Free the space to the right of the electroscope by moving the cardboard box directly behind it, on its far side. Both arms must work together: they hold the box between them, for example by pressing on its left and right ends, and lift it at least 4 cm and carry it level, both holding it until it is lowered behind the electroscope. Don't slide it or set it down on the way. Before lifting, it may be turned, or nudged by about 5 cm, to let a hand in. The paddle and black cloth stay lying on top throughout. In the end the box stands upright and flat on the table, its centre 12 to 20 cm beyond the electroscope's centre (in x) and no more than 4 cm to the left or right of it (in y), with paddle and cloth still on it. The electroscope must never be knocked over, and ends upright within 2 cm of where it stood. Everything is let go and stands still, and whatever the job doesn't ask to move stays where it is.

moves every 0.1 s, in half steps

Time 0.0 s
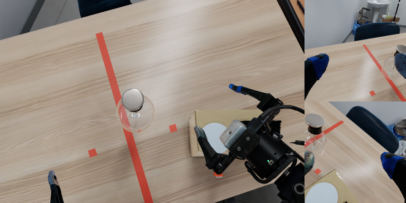C573 R531645295439532572559457569093e589615210 L449638265501505600600498499092e454616163

R507504498499500497500 L513506504495502496500
R514510494497502495500 L530512505488506492500
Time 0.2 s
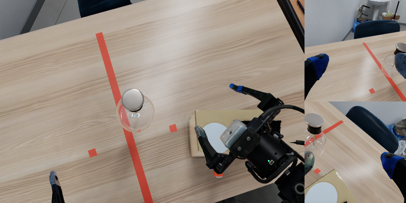C573 R532645295440533573559456568093e589615210 L450639265502509600600497498092e454616163

R531522489494504492490 L556516514478510485495
R543530484493504489490 L576520520471512478495
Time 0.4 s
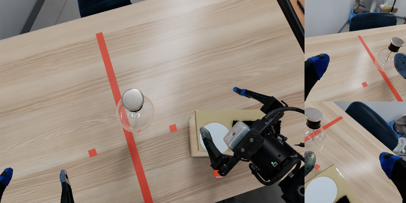C573 R534647294441535573559456568086e589613209 L455642266505519598600491496090e454617164

R550534482492504485487 L593520525470516476492
R554536481489506482492 L594520528468516475494
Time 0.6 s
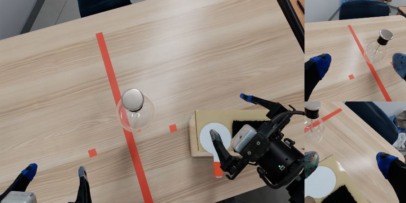C573 R539649292445540573558456568079e590611207 L464646268512531594598483493085e453619166

R557536480489504482488 L597518531471516474492
R557534478490504484491 L599514533472514474495
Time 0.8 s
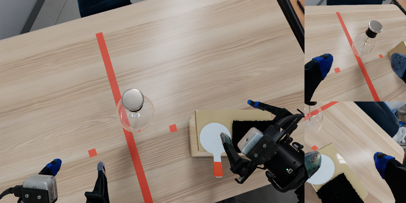C573 R543652291447544573557455569073e591609206 L471649270518539590597476491081e453623169

R560536477488506484487 L602514536472514474493
R560538477489506482491 L603510539474514475495
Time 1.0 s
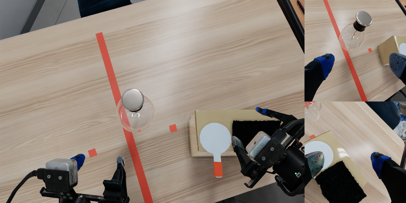C573 R550656289452551572556454569063e591606204 L482653274527550582593465490076e456630177

R559538479489506482487 L603514539474512475492
R562538478489504482491 L606516538474512477494
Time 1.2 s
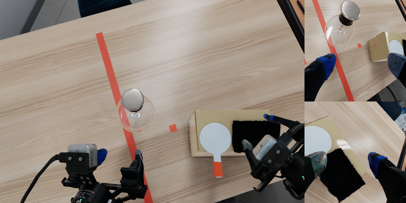C573 R556659287457556571555454570055e592604204 L492656276534556575590457491071e460636185

R562536478491504482486 L608518536474512477492
R562538478489506482490e492496485 L610518537476512478494
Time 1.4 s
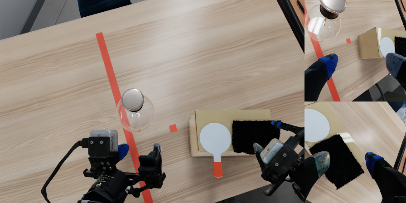C573 R561662285461560569553453571046e592603203 L502659279541561568586450492066e464639193

R562540478489506482492e490502484 L611522533475512479495
R561538479491508482500 L612524529475512479500
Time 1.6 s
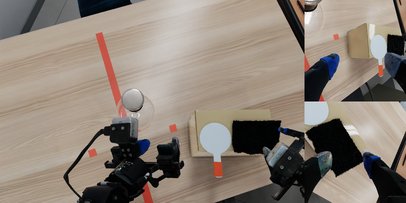C573 R567666283466565568551452571042e591603202 L512662282548564560583444494063e470641200

R557538480490506484500 L604526522479510481500
R550538480490506484500 L598526516480510483500e527500561
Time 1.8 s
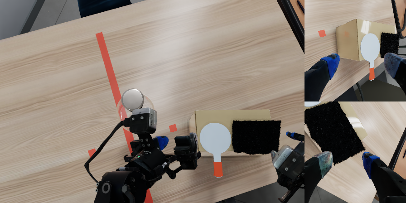C573 R571669282470568567551452572041e591603201 L519665284552566555580440496063e474641204

R538530485493504487500e492510493 L573522508485508487500e506498548
R524522491496502492500e490514493 L546516506493506496500
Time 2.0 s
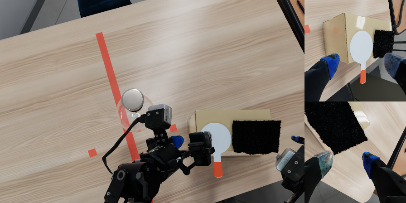C573 R575672280474571565549452573041e591603201 L528668285557566549577436497063e475641210

R512512495 L522508503
R504504499 L513500498
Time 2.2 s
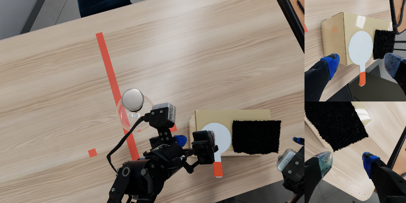C573 R576673280475572565549452572041e590604201 L529669285557567548577436498063e476641211

L507496498
L505498497
L505498497
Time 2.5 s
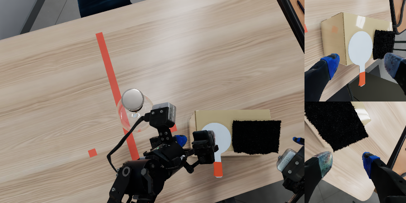C573 R576673280475572565549452572041e590604201 L529669285557567548577436498063e476641211

L505498497
L505498497
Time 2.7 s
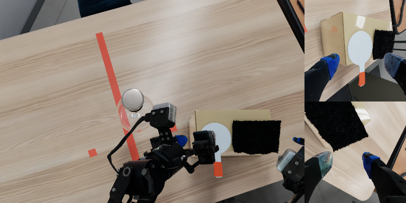C573 R576673280475572565549451572041e590604201 L529669285557567548577436498063e476641211

hold
hold
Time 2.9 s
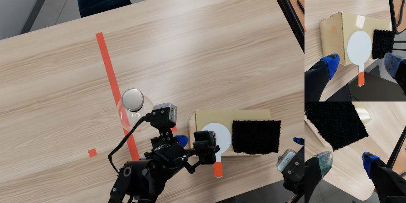C573 R576673280475572565549451572041e590604201 L530669285558567548577436498063e476641211

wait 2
R500516500 L502508501
R502534501 L501518503
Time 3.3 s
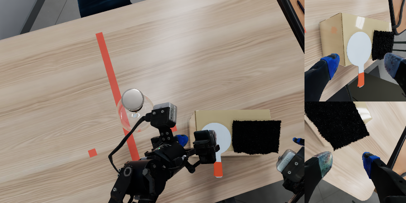C573 R577675280476572565549451572041e590606201 L530669285557566548576435498063e476641211

R497550501 L504530501
R496558505 L504536501e482500511
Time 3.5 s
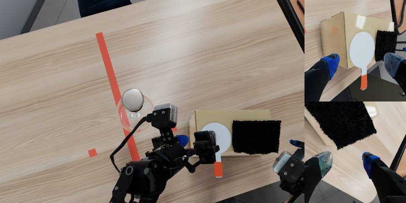C573 R577680280476572565549451572041e589609203 L531672286558565548576435498063e476641212

R491554508 L506532500e479500514
R490546512 L500532500
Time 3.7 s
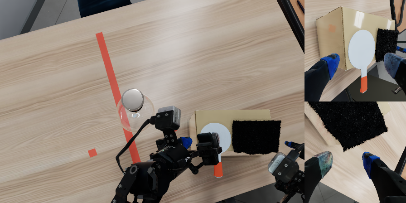C573 R576686280476572565549452573041e588612205 L532674285559565548575434498063e475641213

R484530516 L502522501
R483518515 L511514499
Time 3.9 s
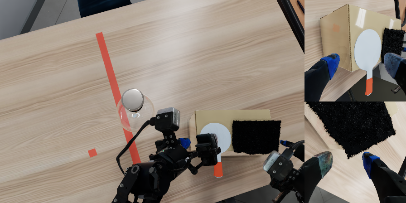C573 R575688281475572565549452573041e587615206 L532677285557567548576435499063e475641213

R479506512 L516504501e493498515
R479502508 L521500500e492498518
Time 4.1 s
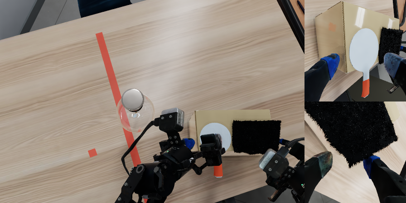C573 R573689282476572565549452572041e586616207 L535676285558566548575434498063e475641214

R476500503 L518500504
R472496502 L518502502
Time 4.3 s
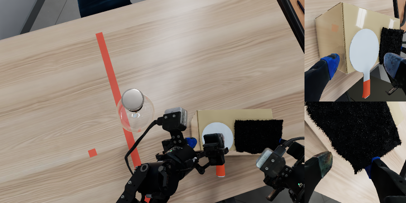C573 R573690282478573565549451572041e586616207 L536677286558566548576435498063e474640215

R472496502 L519500500
R470496501 L521498498
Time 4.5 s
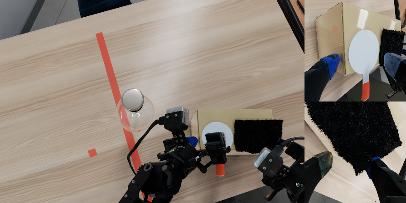C573 R572690282479573565550450571041e586617206 L536677286556567549577436499063e475640216

R473492500500496506500 L518494497e491496516
R473490500500494506500 L516488495e486496517
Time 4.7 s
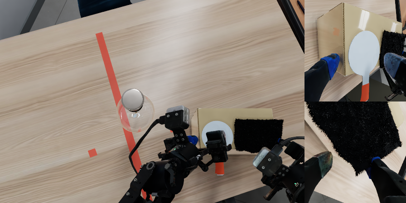C573 R572689283481573565550450571041e585617206 L536677287554568550578437500063e475640217

R473480500500494506500 L515480492501508496500
R475472500502494507500 L514468494502506494500
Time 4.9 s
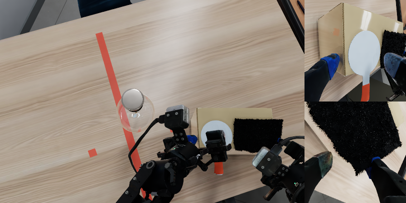C573 R572688283481573565550450571041e586616205 L536676287554568550578438500063e474640218

R477460499501494509500 L518458491500506494500
R477456499499494508500 L519452491500506494500
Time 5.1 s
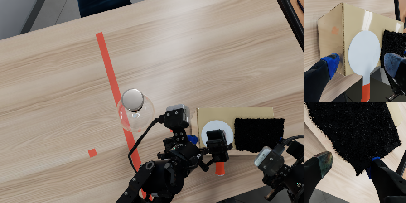C573 R572685282481573565551451571041e586614204 L536674287554568549578438502063e473640218

R477450501502492507500 L519446493502508494500
R475450500502492507500 L519444493504508495500
